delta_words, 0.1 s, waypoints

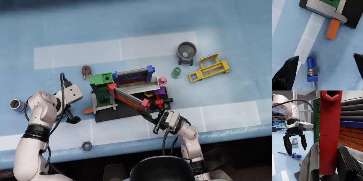R 16 794 176, -85 -28 45, 47 1 88, 19. L -220 891 186, 26 96 5, 56 -11 -82, 82. Camera 952, 0 96 28, 100 0 0

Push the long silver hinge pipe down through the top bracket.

R right 0 tipaway 0 close 19 L left 17 down 1 away 3 tipnear 1 ccw 1 tipleft 6 open 1
